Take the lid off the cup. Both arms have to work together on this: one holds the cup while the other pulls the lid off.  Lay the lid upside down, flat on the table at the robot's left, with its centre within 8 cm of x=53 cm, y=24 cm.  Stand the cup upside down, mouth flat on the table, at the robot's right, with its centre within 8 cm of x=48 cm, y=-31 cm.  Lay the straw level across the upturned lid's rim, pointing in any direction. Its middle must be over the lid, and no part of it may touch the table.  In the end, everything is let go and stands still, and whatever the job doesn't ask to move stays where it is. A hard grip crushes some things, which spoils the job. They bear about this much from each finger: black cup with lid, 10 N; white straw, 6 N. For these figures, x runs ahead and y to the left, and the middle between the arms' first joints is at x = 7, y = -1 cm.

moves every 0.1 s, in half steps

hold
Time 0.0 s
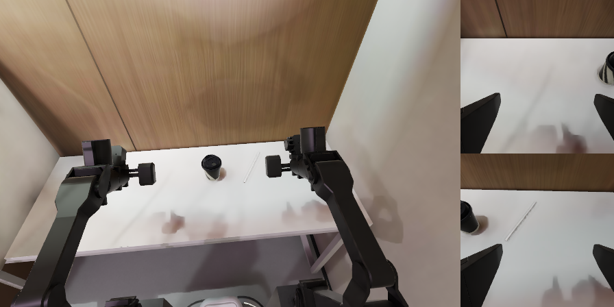C546 R546631370493565575600499509086 L421633360492566575600502509086

L502500504500502502500
L504502508502506506500
L503504514501510510500
L505504518503512514500
L507504520503516516500
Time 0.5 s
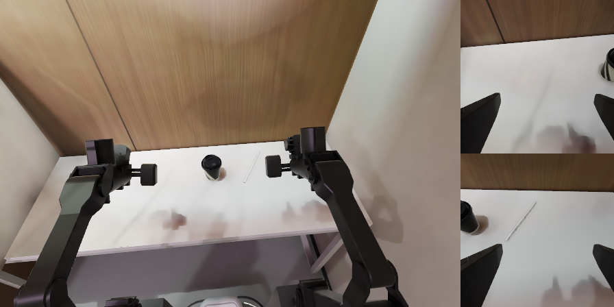C546 R546631370493565575600499509086 L421634363493565576600508503086

L509506524503518518500
L509508526503520522500
L512508531505522524500
L514512533507522526500
L516510535507524528500
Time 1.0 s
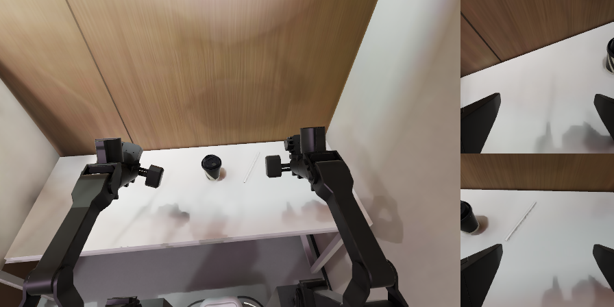C546 R546631370493565575600499509086 L424636371496560580594529483086

L516512537506526532500
L518512537508528534500
L520514539510530539500
L524514539510530539500
L524516539510530541500
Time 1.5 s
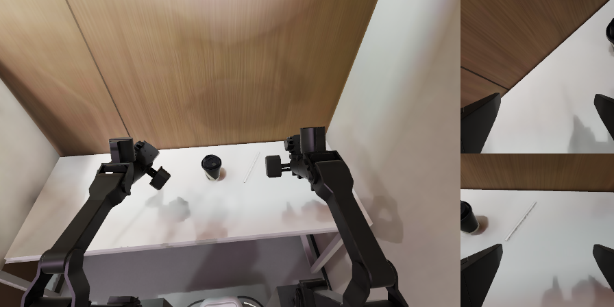C546 R546631370493565575600499509086 L429639381500553585574557464086

L526516537510530543500
L528516535512530545500
L530518536514530547500
L530520534514530547500
L530520532516530549500
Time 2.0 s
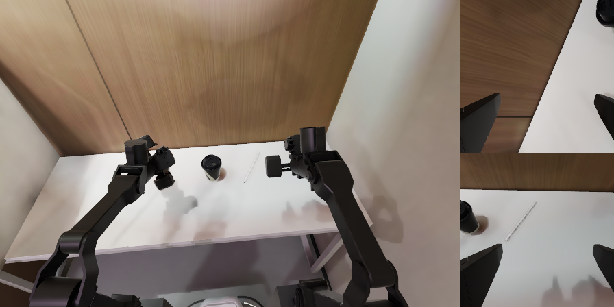C546 R546631370493565575600499509086 L436644390506545589534583456086

L533518530516530549500
L535520528516528549500
L535520526518528549500
L537522524519528551500
L535522520519526551500
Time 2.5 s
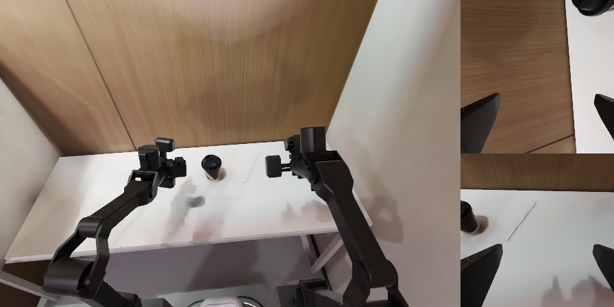C546 R546631370493565575600499509086 L444649397513535593485593467086

L537520518519524551500
L537520514519522551500
L535520512520520549500
L536518508522520549500
L534518506522518547500
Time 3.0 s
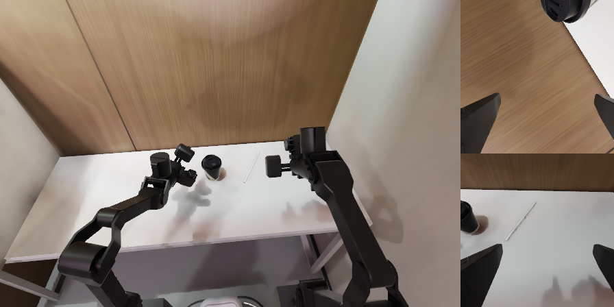C546 R546631370493565575600499509086 L454653400520525595443581490086

L532518504522516547500
L532518502522516545500
L530516500522514543500
L528514497522514543500
L528514495520512541500
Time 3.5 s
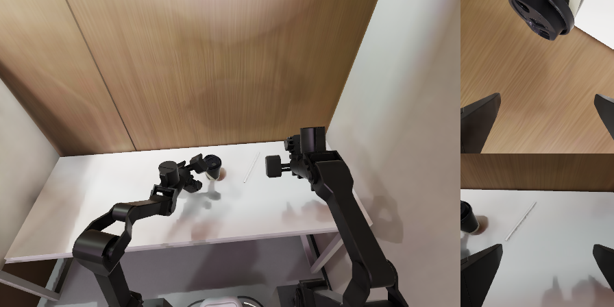C546 R546631370493565575600499509086 L461657400525517595418557512086

L528514495520510539500
L524514493518508535500
L522512493518508533500
L520510493516508531500
L518510493517506529500
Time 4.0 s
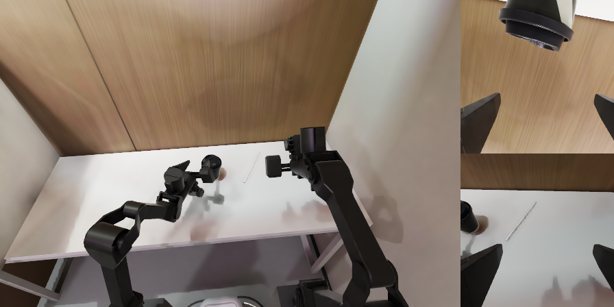C546 R546631370493565575600499509086 L468660398531509595407524528086

L516506493515504527500
L514508493513504523500
L512506493511504519500
L512506493509504514500
L506504496507502512500
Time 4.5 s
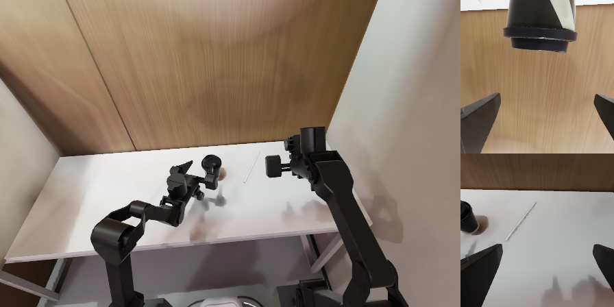C546 R546631370493565575600499509086 L471662396533505594406505533086

L504502496505502510500
L504502498504500506500
hold
hold
hold
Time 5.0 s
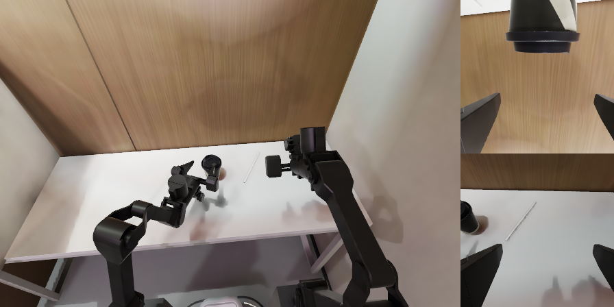C546 R546631370493565575600499509086 L472662396534504594406500534086

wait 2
L503504510
L514516535
L527528559
L532540572500502500500
L531542566
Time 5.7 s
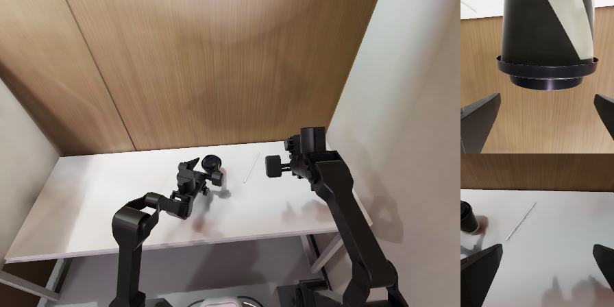C546 R546631370493565575600499509086 L477669407534505594406500534086

L522532545
L511514519
L502500504
hold
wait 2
L502498500500500500495
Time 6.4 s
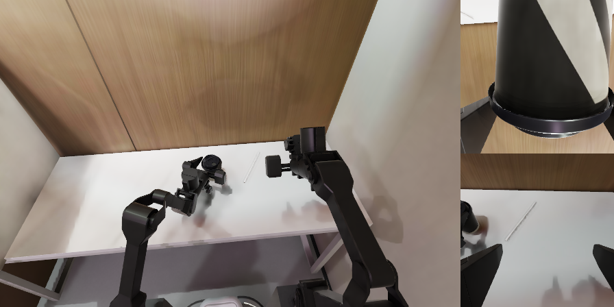C546 R546631370493565575600499509086 L479672411535505594406500535084

L500498500500500500495
L500500500500500500495
L502502500500500500495
L500500500500500500495
L500502500500500500495
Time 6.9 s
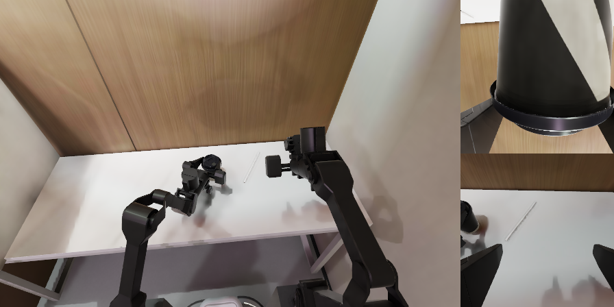C546 R546631370493565575600499509086 L479672411535505594406500535073

L502502500500500500495
L502502500500500500495
L500502500500500500495
L500500500500500500495
L500490500500500500508
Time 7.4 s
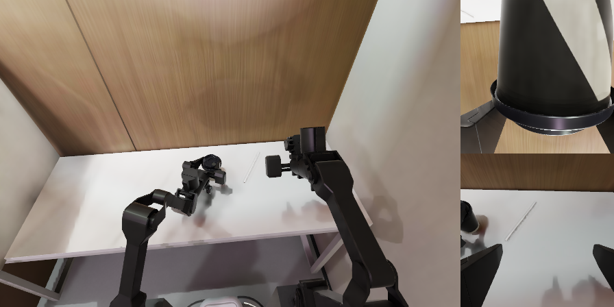C546 R546631370493565575600499509086 L479672411535504594406500535069

L500478500
L500454500
L500436500
L500454502
L500484500
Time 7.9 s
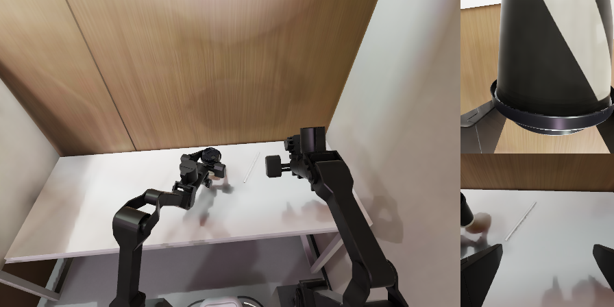C546 R546631370493565575600499509086 L479662412535504594406500535069

hold
hold
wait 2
L500502500489500471500
L500502500479500445500
L500500502468500414500
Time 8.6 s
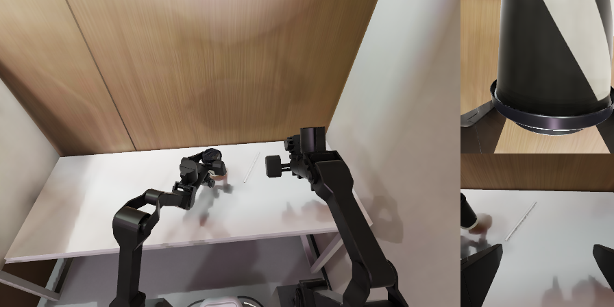C546 R546631370493565575600499509086 L479662412535504594409527532069

L500500500463500398500
L500498500460500388500
L502500500460502388500
L502500500460500390500
L500498500459500392500
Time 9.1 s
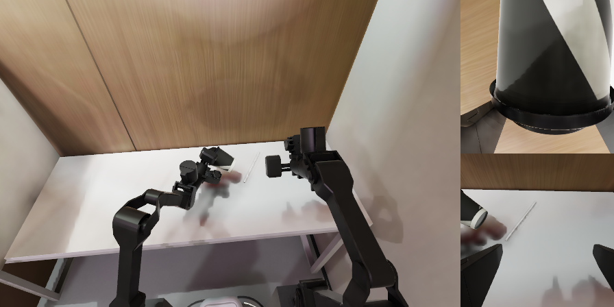C546 R546631370493565575600499509086 L478663412534504594472596506069

L498498502460500390500
L500500502460500390500
L500500500460500390500
L502500500460500390500
L502498500469500410500
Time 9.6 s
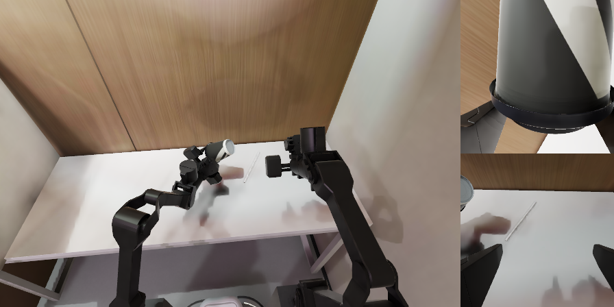C546 R546631370493565575600499509086 L478664412534505594561575474069

L502498500475500433500
L500500500488500469500
L500500500497500490500
hold
hold
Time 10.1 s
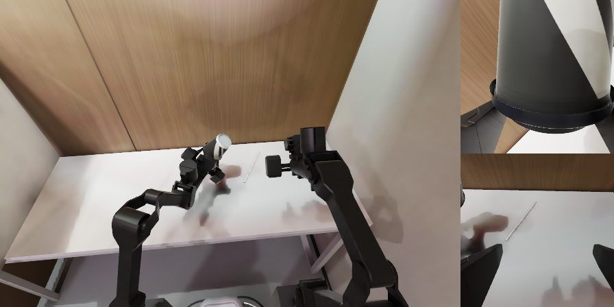C546 R546631370493565575600499509086 L478663412534504594576558470069

hold
hold
L500504496498500498500
L501508484493502488500
L504514466487506475500
L504516452482506463500
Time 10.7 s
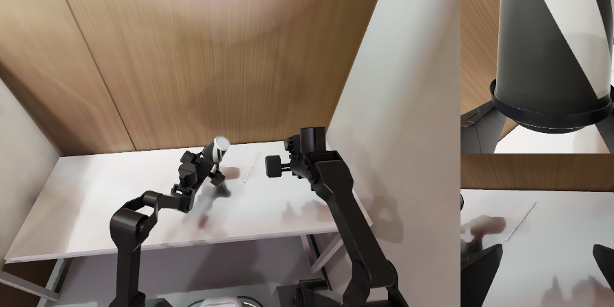C546 R546631370493565575600499509086 L478666407536506593582547466069

L505520444478508457500
L503522440474508455500
L505520438474508457500
L501518444476506463500
L502516454482504469500
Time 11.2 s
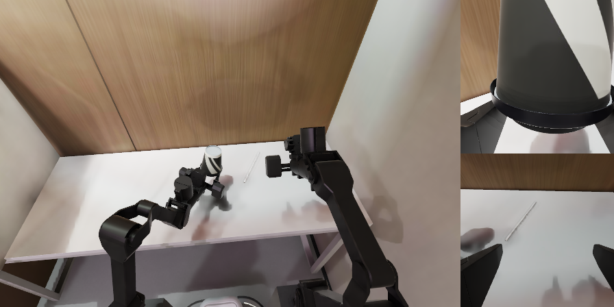C546 R546631370493565575600499509086 L479671393543512590590507457069

L502508470489502481500
L501502488496500492500
hold
hold
hold
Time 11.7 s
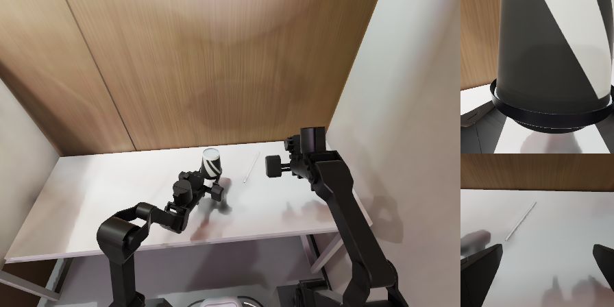C546 R546631370493565575600499509086 L480671390544511589590500456069

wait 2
R486500507500496502500
R449498525496484504500
R397500547492470506500
R351504558490458507500
R317514553488452509500
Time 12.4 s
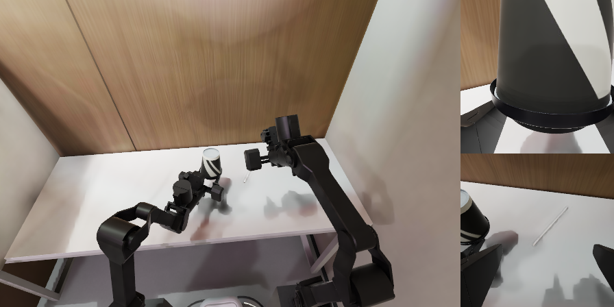C546 R523632379474569567595505531086 L480671390544511589590500456069

R302524538486452509500
R311532520486456507500
R344532504488464505500
R402522497492478504500
R460508498496492502500
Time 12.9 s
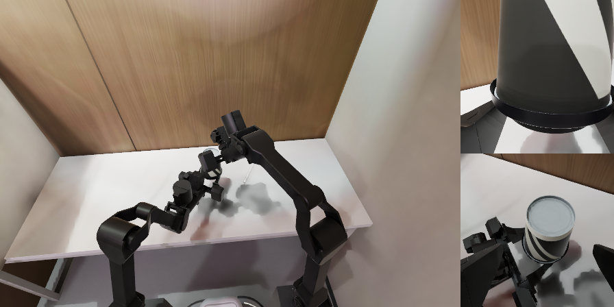C546 R487639382453573549581514557086 L480671390544511589590500456069

R492502502
hold
hold
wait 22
R485526525
R457578566
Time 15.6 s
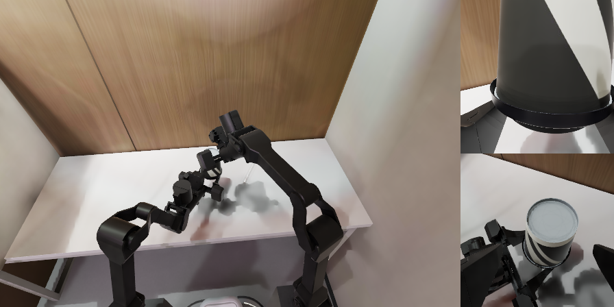C546 R484643386453574549581514557086 L480671390544511589590500456069

R448598573498502502500
R470558541
R493512512
R500492502
hold
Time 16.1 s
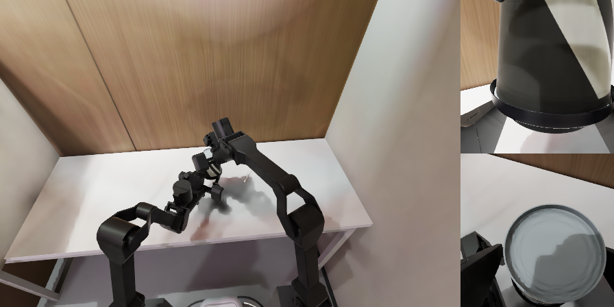C546 R478653393453574548582516555086 L480671390544511589590500456069

hold
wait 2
R500500500502500500495
R500500498502500500495
R500502500500500498495
R500498500500500498495
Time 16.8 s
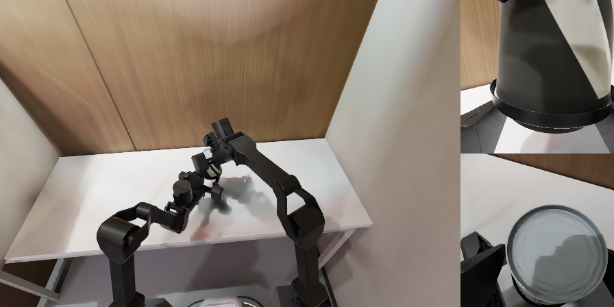C546 R478653393453574549582515555076 L480671390544511589590500456069

R500498500500500500495
R500500500500500500495
R500502500500500500495
R500500500500500500495
R502502500500500500495
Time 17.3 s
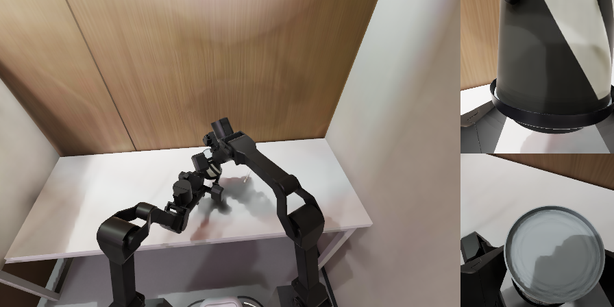C546 R478653393453574549582515555070 L480671390543511589590500456069

R500500500500500500495
R502502500500500500495
R500500500500500500508
R502502500 L500502500
L500506498
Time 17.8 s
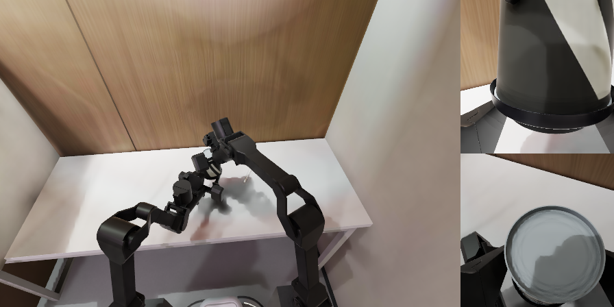C546 R478653393453574549582515555070 L480671390543511589590500456069

L498510500
L498514498
L498516498
L498514498
L498514498
